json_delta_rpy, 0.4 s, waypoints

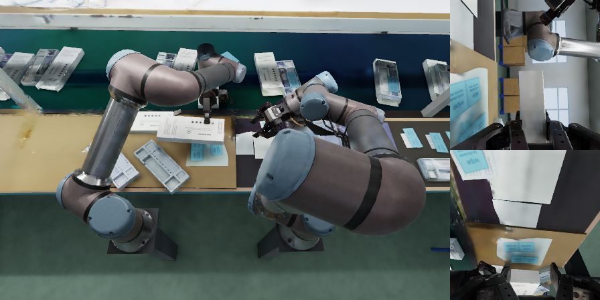R 350 -144 158, -6 67 -74, -100 -10 -1, 60. L 399 41 120, -100 -2 -2, -2 3 100, 30. Camera -175 -5 930, 49 -3 -87, -1 -100 2

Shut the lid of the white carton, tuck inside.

{"right": {"position": {"x": -12.1, "y": -46.4, "z": 33.2}, "rotation": {"roll": -4.4, "pitch": -0.4, "yaw": 0.0}}, "left": {"position": {"x": 67.9, "y": 138.7, "z": -8.4}, "rotation": {"roll": -2.2, "pitch": -5.5, "yaw": -28.1}, "grip": 0.00}}
